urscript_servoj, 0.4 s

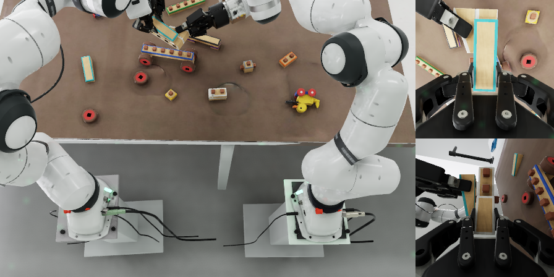R joints -8 30 36 -104 72 106 -46, 476 77 189, -39 91 -12, 19 -4 -98, 32. L joints -49 -13 17 -122 -4 121 97, 474 147 223, 11 -20 -97, -82 53 -20, 32. Camera -275 -21 1153, 36 0 -93, 1 -100 0
servoj([-0.1443, 0.5187, 0.6295, -1.8158, 1.2513, 1.8513, -0.8023]) # right
rq_move(162) # right
servoj([-0.8478, -0.2306, 0.3046, -2.1374, -0.0642, 2.1192, 1.7011]) # left
rq_move(162) # left

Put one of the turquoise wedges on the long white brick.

servoj([-0.1544, 0.5103, 0.6441, -1.8130, 1.2734, 1.8260, -0.8003]) # right
rq_move(255) # right
servoj([-0.8463, -0.2128, 0.3060, -2.1513, -0.0629, 2.1297, 1.7034]) # left
rq_move(255) # left
